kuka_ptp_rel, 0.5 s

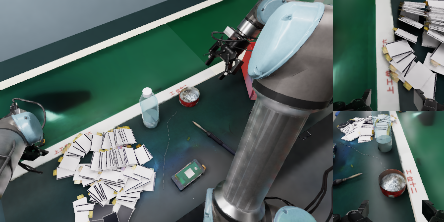R joints 43 -61 86 -83 -63 42, 537 -455 118, 0 66 -75, 99 -9 -8, 87. L joints 82 -66 100 -126 -109 -94, 608 217 87, -2 -32 -95, -100 6 0, 71. Camera 144 1 768, 44 -27 -86, -53 -85 -1

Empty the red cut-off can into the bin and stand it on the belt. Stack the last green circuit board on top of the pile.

R: PTP_REL {A1 0.34, A2 5.60, A3 -0.75, A4 3.28, A5 2.73, A6 -8.82}
R: GRIP(87.6)
L: PTP_REL {A1 4.44, A2 7.43, A3 -10.70, A4 5.57, A5 -0.23, A6 6.15}
L: GRIP(71.6)
